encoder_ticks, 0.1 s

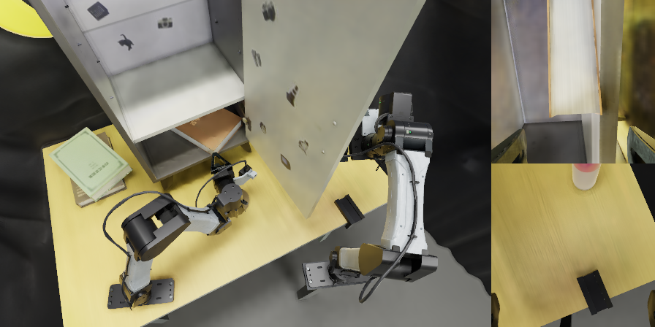R joints -14 77 98 -85 -6 -10, 272 -356 303, 45 0 -89, -3 -100 -2, 98. L joints -57 116 51 64 -72 90, 362 43 156, 97 25 0, -1 2 -100, 66. Camera -122 -19 971, 50 -3 -87, -10 -100 -2
1891,2925,3166,1083,1976,1930,98,1397,3366,2628,2778,1232,3077,66

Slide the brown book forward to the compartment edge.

1891,2925,3166,1083,1976,1930,98,1419,3373,2643,2772,1266,3078,66
